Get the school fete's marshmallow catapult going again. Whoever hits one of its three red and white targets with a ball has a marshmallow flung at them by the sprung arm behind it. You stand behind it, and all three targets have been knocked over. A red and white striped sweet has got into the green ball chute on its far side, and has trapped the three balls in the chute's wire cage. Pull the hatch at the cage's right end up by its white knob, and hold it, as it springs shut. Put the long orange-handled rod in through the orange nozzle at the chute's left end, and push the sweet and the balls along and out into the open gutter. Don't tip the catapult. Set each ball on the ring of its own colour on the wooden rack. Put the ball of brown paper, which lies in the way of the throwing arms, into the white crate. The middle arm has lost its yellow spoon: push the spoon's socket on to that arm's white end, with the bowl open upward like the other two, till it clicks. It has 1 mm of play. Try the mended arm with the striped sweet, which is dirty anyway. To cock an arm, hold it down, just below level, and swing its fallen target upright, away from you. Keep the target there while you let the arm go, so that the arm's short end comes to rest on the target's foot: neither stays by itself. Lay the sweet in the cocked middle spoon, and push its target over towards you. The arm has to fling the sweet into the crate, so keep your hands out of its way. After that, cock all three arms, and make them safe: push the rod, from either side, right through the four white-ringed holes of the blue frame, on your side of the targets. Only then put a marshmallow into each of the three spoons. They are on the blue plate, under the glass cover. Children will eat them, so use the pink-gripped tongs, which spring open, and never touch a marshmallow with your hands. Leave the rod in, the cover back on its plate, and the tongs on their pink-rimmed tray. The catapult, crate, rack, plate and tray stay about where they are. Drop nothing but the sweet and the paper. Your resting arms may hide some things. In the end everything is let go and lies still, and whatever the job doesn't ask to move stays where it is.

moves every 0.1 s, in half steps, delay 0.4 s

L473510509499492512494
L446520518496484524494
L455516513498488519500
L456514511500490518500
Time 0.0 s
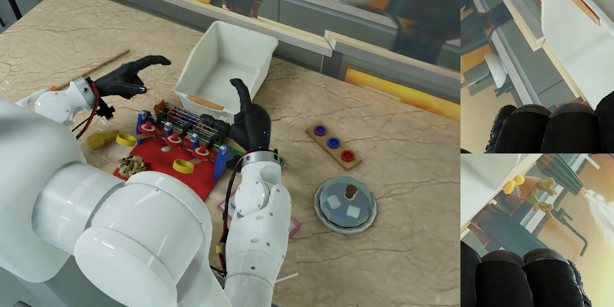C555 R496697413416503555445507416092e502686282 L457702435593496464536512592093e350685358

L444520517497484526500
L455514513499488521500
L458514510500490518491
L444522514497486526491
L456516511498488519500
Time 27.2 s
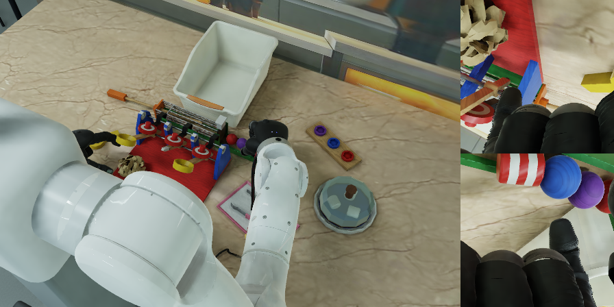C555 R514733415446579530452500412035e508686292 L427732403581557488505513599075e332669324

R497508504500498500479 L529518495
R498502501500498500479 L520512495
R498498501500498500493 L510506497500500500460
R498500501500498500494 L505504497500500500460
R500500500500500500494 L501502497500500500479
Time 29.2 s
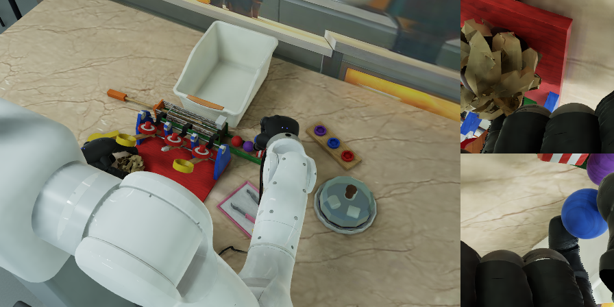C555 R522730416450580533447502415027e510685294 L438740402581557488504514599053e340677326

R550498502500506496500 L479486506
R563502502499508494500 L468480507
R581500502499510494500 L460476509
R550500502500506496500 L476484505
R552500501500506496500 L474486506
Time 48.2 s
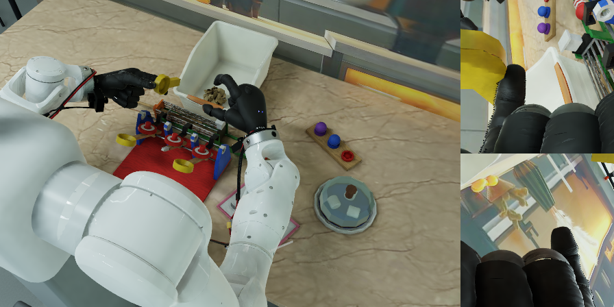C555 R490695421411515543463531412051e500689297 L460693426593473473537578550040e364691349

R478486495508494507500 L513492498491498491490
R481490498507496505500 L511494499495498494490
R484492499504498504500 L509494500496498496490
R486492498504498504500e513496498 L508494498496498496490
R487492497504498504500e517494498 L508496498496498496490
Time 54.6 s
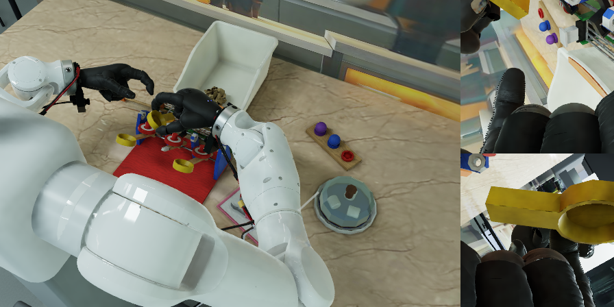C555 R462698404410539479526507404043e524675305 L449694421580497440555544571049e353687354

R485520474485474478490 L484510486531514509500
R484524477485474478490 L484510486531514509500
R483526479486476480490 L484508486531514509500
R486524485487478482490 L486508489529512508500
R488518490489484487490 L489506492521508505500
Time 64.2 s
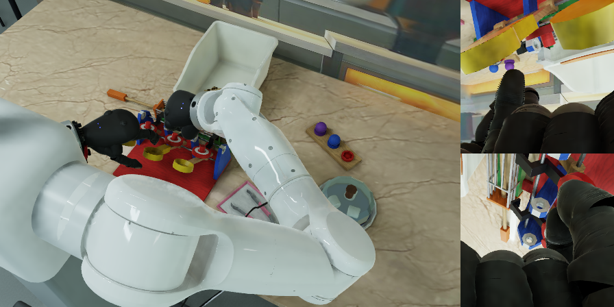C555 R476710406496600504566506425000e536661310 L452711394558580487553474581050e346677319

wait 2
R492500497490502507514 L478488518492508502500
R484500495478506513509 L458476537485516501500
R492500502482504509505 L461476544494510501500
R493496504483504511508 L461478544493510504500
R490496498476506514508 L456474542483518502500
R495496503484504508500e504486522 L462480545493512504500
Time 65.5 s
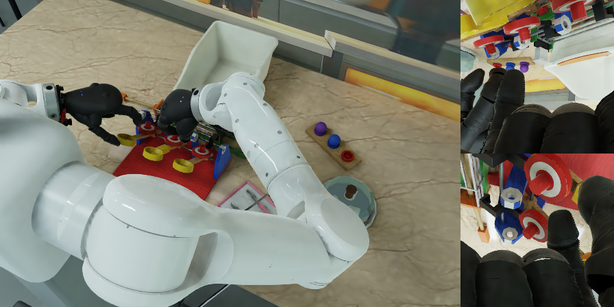C555 R471710403480596480563497422014e535661316 L441704404554576464567488574050e341680335

R485500496470506517512
R485502496470506515510
R485504496470508515513
R483504497472508516510
R484506495470508517512
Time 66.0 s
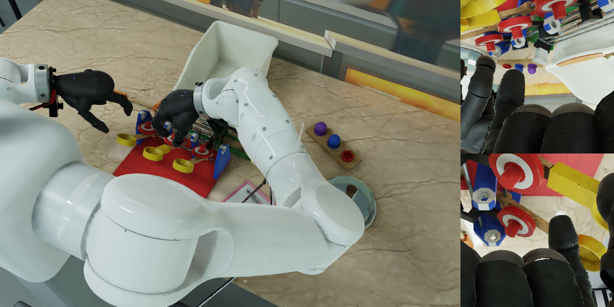C555 R467709401466586462559488420029e534660321 L436701409551574456571492570050e338679344

R484508495468506516509e488498526
R488516493480504510508e490500516
R492522493490502503505
R493518490495502503500
R494516492495502503500
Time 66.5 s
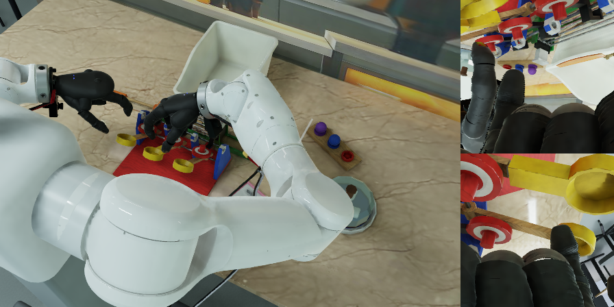C555 R462709399450565443557475422049e531660326 L435701409550575456572492569050e338679344

R495514494
R495512494
R496512493
R496512491
R497510495
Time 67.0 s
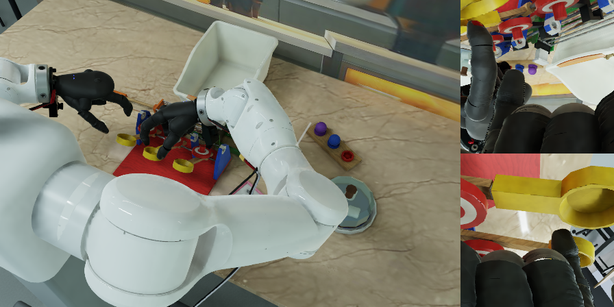C555 R460713397447558439557471423054e530661328 L436701409550575456572492569050e338679344

R498504496
hold
R500500500500500500471
R500500500500500500471
R500500500500500500489
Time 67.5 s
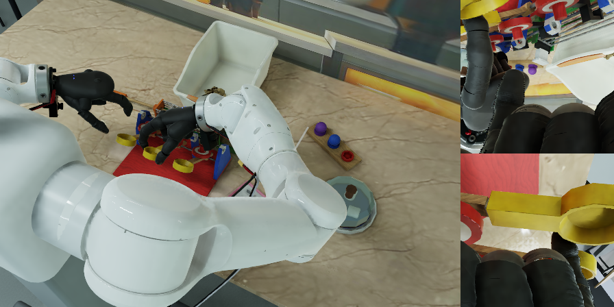C555 R459716396446558438557470423055e529662327 L436701409550574456572492569050e338679344

R500500500500500500489
R500500500500500500489
hold
hold
hold
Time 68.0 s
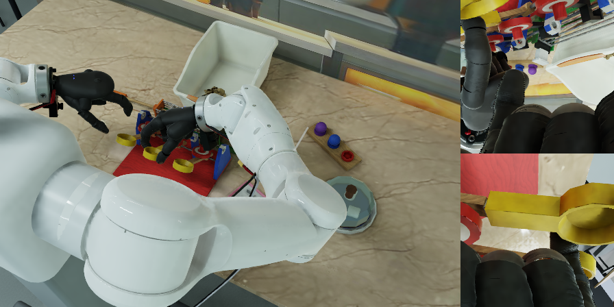C555 R459716395446558438557471423042e529662327 L436701409550574456572492569050e338679344

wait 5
R501498502495500503490
R501496502487500504490
R500498500492498502490
R499498498
R498496496
R497496495
R498498496
hold
hold
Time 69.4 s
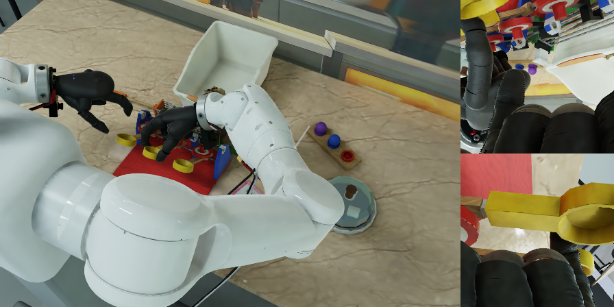C555 R459715395445553435557468425042e529662328 L436701409550574456572492569050e338679344

hold
R497496495
R496492491
R496494493
R496494493
R496492491
R497494495
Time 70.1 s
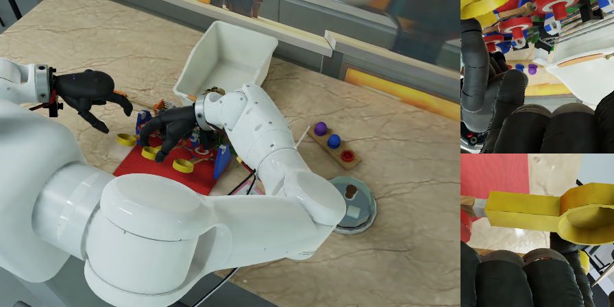C555 R458714394446553435558468425042e529662328 L436701409550574456572492569050e338679344

R497494495
R496490491498502501490
R496492493
R499494494
R497492495
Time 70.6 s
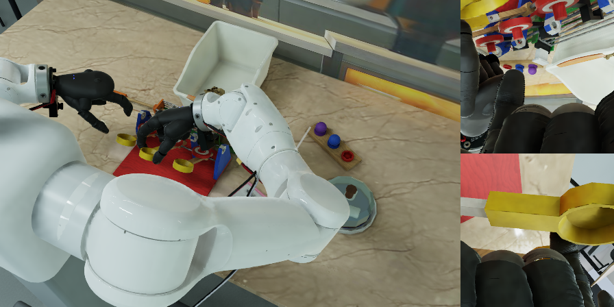C555 R457712393446553435558468425042e530661326 L436701409550574456572492569050e338679344

R498492496
R500496500
hold
R503502505
R504506509
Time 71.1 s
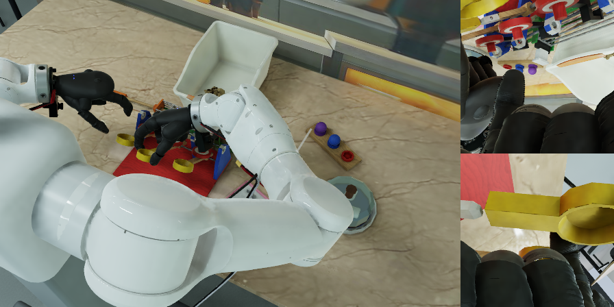C555 R456711391445553435557467425042e531661325 L436701409550574456572492569050e338679344

R505506511
R506506513
R506508513
R506508513
R506508513
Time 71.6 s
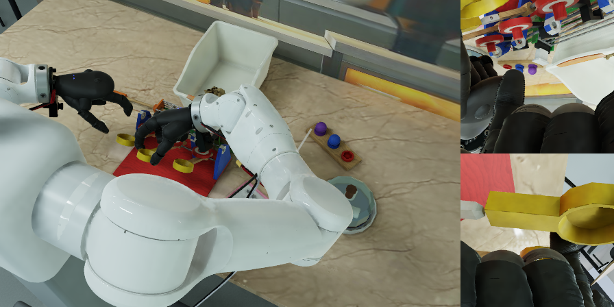C555 R457711391445552435557467425042e531661325 L436701409550574456572492569050e338679344

R506510513
R505508511
R505508511
R506510513
R505508511
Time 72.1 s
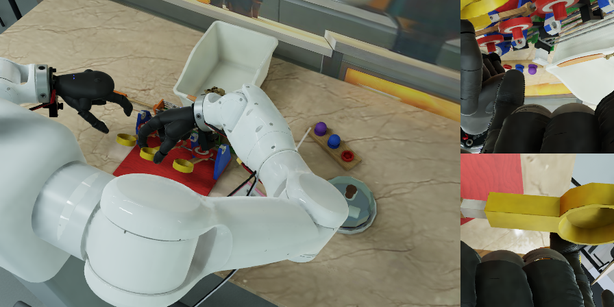C555 R458713394445552435557467425042e530662327 L436701409550574456572492569050e338679344

R504506509
R504506509
R503504505
hold
hold
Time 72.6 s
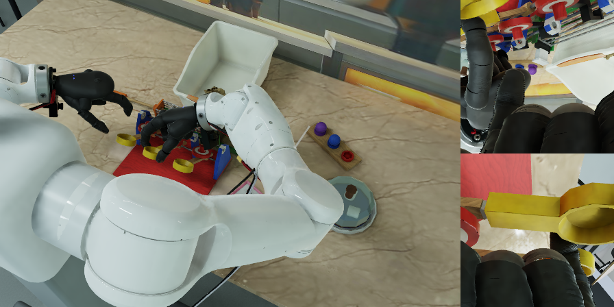C555 R459715396445552435557467425042e529662328 L436701409550574456572492569050e338679344

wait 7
R503502505
R504504504
R504504504
R504502504
R504502504
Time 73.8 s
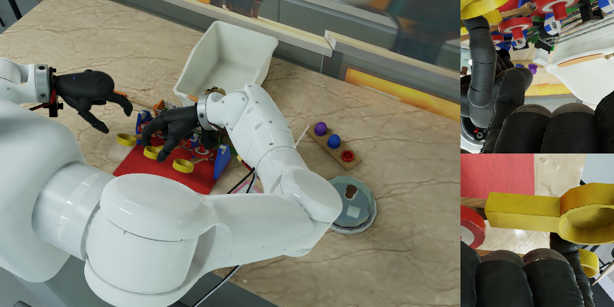C555 R459716396445552435558467425042e528662329 L436701409550574456572492569050e338679344

R505502502
R505502502
R505502502
R505502502
R505502502
R503500501
R502498499
R499498498
R498496496
R498496496
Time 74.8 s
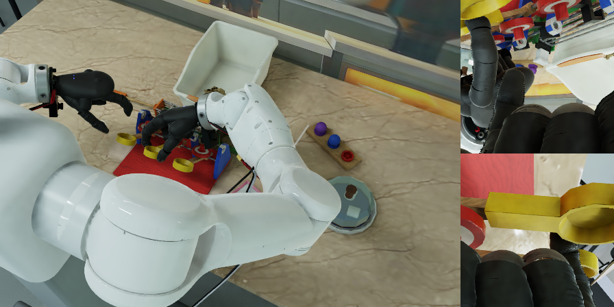C555 R459716396445552435558468425042e528662329 L436701409550574456572492569050e338679344

hold
hold
hold
R500500500
R501502502
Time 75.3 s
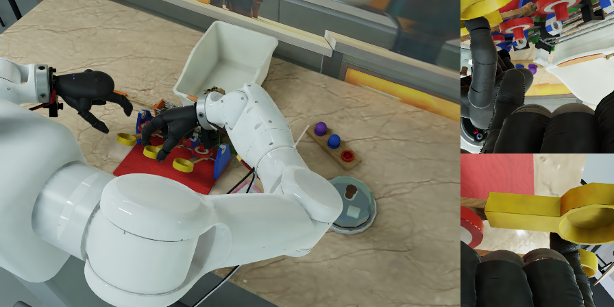C555 R459715396445553435557467425042e528662329 L436701409550574456572492569050e338679344

hold
hold
R499502503500500500519
R499502503500500500519
R501500502500500500510
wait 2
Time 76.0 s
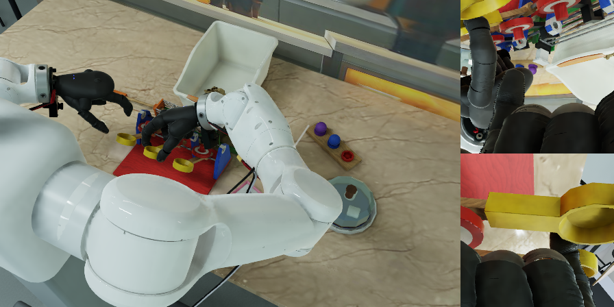C555 R459716396445553435557467425043e528662329 L436701409550574456572492569050e338679344

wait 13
R510478515505500497500
R520458532511498495500
R524462531523496488491
R521480516531494482491
R518490505533492481489
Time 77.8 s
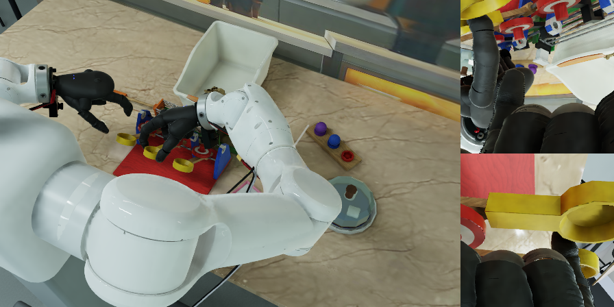C555 R459715397445553435557467425054e528662329 L436701409550574456572492569050e338679344

R519492506533492481492
R518494505534492483489
R515494504532492484493
R514496502531492482491
R515498504531492482493
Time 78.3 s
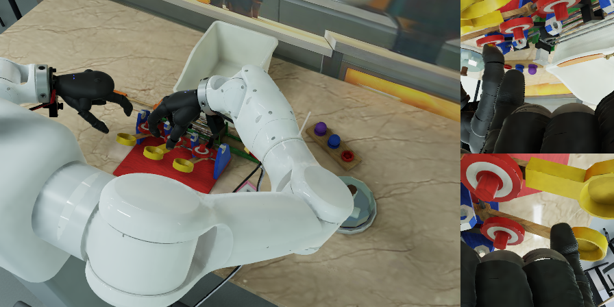C555 R465710402457574448557477421042e532658327 L436701409550574456572492569050e338679344

R515500504532492484490 L520510481509490500500
R517500503530494485492 L539522463515482499500
R508500498518496491500 L537514457506488495500
R506500499518496491494 L534514461507490496500
R510500502522494489494e513488482 L535518467513486498500
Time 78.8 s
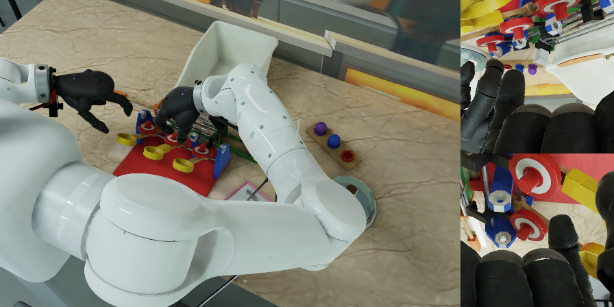C555 R470710404475592471561491421023e535658321 L436702410551576459570491571050e338679343

R509500500520494490500e514486484 L538514459509488496500
R506500499510498493500 L522508473505494497500
R502498499508498494492 L518506478504496498500
R504500500510496493492 L516508483506494499500
R504500498509496496500 L519508479505494497500
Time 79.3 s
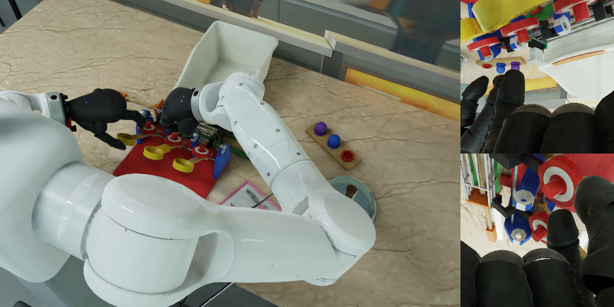C555 R474710406487599490564501423009e537658316 L444707402556579475560482578050e344680327

R501502497507498496500 L516508483504494498500
R501502497507498496500 L513508485502496499500
R500502496505498497500 L512506488502496499500
R501502497505498497500 L512506488504496500500
R499500498507498496500 L512506488504496500500
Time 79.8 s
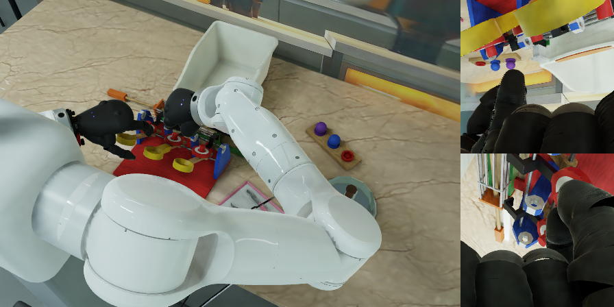C555 R475710406493600498566503425000e538656314 L449709398558580483555477580050e346678320

R499500498 L508506489
R498502496 L504502494
R498502496
R498502496
R496502497
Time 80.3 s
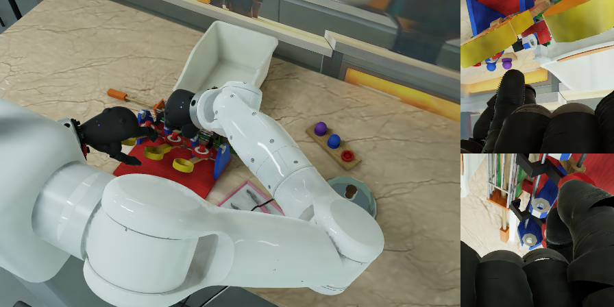C555 R476710407496600504566505425000e539656312 L452710395558580488553474581050e348678317

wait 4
L494518487
L488536475
L481556462
L480562461
R478518495 L480568465
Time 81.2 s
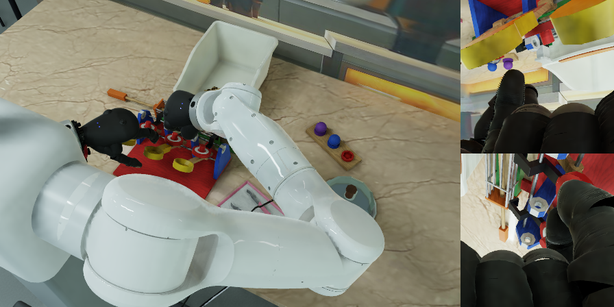C555 R476710406496600504567505426000e539656312 L452710394559580489552473581050e347677317

R456534493 L482572469
R442544486 L488568479
R440544487 L492564484
R446546486 L496554493
R454546487 L498550496
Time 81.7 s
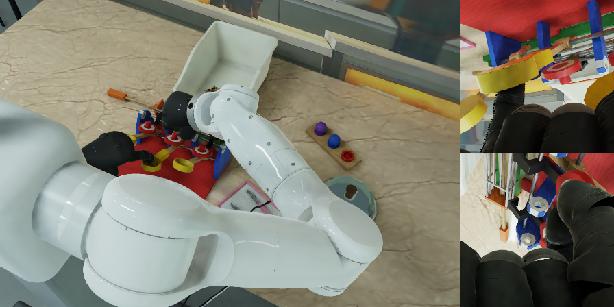C555 R474712406497600505566506425000e538658312 L448723387559580489552473581050e344673313

R475544490 L497530499
R489542492 L497512499
R504530504 L497506499
R509518513 L497506499
R513512522 L497506499
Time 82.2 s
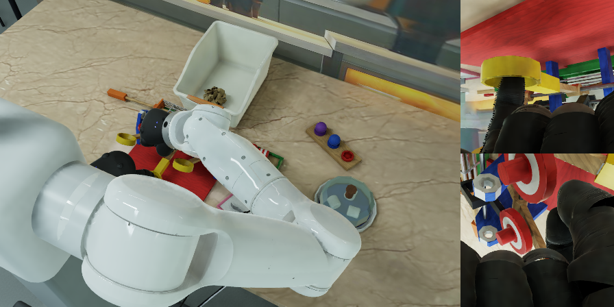C555 R461723404496600505567506426000e533664314 L447736384559580488552473581050e345675315

R513510522 L497506499
R512488519 L498506501
R510466515 L498506501
R512454521 L497506499
R516456523 L497504499
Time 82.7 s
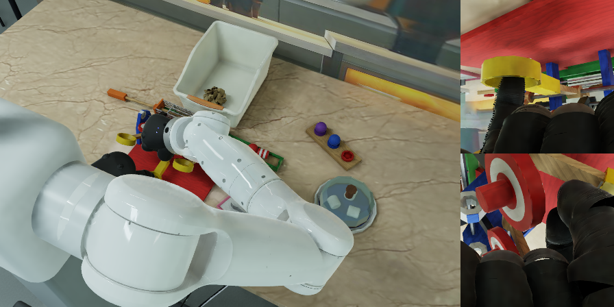C555 R461728406496600504567506426000e531666316 L447736384559580488552473581050e345675315

R519460529
R520464532
R521470534
R520476532
R518484527
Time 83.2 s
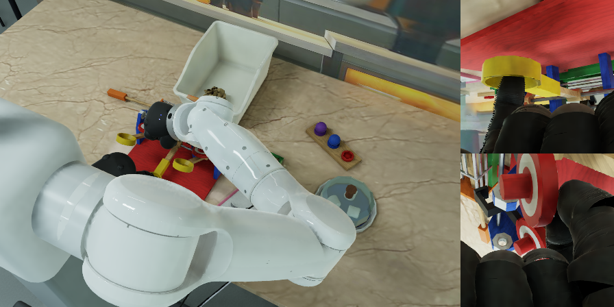C555 R463721409496600503567505426000e532664319 L447737384559580488552474581050e345675315

R514488524
R509492513
R504494507
R504498503 L500486500
R504498503 L500472500
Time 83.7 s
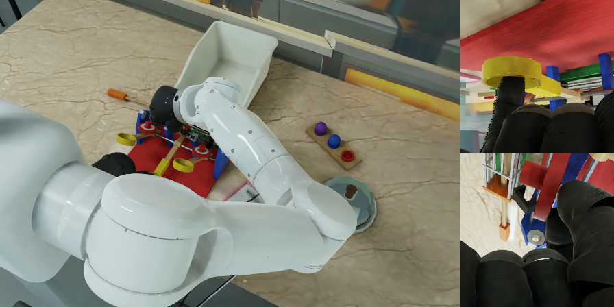C555 R467716416496600504567505426000e532661322 L447737384559580488552474581050e345675315

R504498503 L501450502
R504498503 L501434502
R504498503 L496426511497506495500
L489426519494510492500e469492522
L484428530496510493500e469496531
